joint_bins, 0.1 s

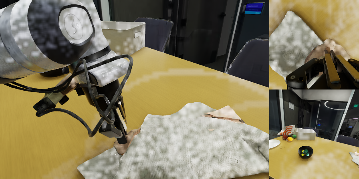R joints -36 -5 23 -159 -36 163 81, 409 -92 33, 13 -22 -97, 86 50 0, 9. Camera 164 -322 338, 70 54 -47, 60 -80 -3

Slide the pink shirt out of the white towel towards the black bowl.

130 130 130 132 131 125 129 0
